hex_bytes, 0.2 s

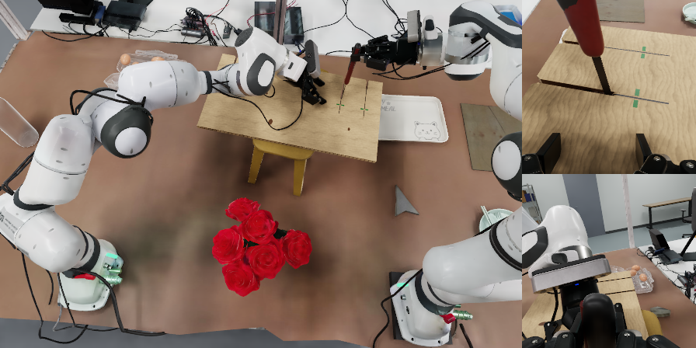R 295 783 785, -94 27 19, 23 13 96, 31. L 221 939 765, 74 68 0, 0 0 -100, 71. Camera 1196, 2 90 44, 100 -2 0

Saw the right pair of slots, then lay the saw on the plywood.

7E682B8097FF7F280FFFF80080080080080080033F
